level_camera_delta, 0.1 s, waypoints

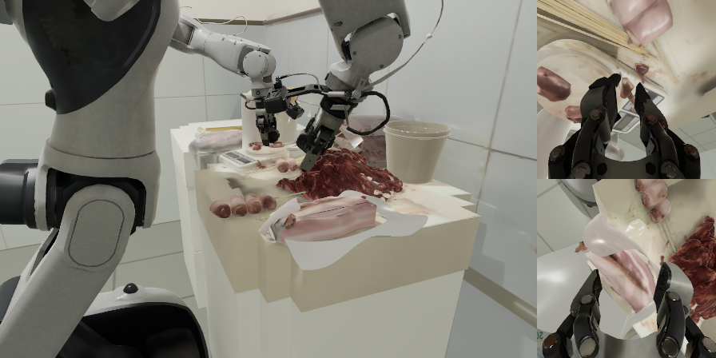R 74 192 643, -39 88 26, 14 -22 96, 67. L -3 269 1096, 10 99 -3, -38 1 -92, 16. Camera 355, 0 34 94, 100 0 0

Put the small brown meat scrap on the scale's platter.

R500500500500500500501 L512501535500497500485
